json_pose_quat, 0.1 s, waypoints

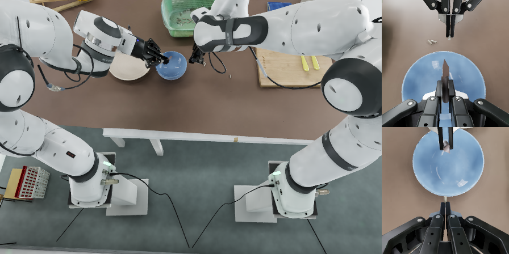R 418 16 93, -2 39 -92, 100 2 -1, 4. L 417 126 88, 7 -76 -65, -100 -10 1, 11. Camera -199 -11 923, 37 2 -93, 5 -100 0
{"right": {"position": [0.418, 0.016, 0.093], "rotation": [0.147, -0.687, -0.699, -0.134], "gripper": 0.004}, "left": {"position": [0.417, 0.126, 0.088], "rotation": [0.285, 0.672, -0.609, 0.310], "gripper": 0.011}}

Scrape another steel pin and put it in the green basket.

{"right": {"position": [0.423, 0.059, 0.099], "rotation": [0.206, -0.654, -0.704, -0.185], "gripper": 0.000}, "left": {"position": [0.416, 0.126, 0.088], "rotation": [0.284, 0.674, -0.608, 0.307], "gripper": 0.000}}
